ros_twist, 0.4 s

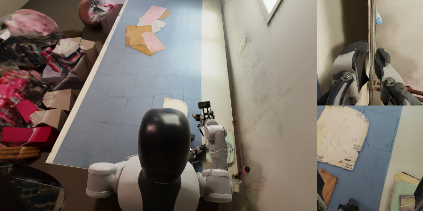R 472 -265 261, 83 12 -55, 17 -99 3, 120. L 311 -349 44, 35 -92 -17, -1 -19 98, 8. Camera -111 -5 1241, 54 3 -84, 4 -100 0

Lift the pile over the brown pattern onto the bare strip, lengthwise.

right_twist: {linear: {x: 0.000, y: 0.000, z: 0.000}, angular: {x: 0.00, y: 0.00, z: 0.00}}
right_gripper: {position: 0.120}
left_twist: {linear: {x: 0.001, y: -0.002, z: -0.002}, angular: {x: 0.00, y: 0.00, z: 0.00}}
left_gripper: {position: 0.000}
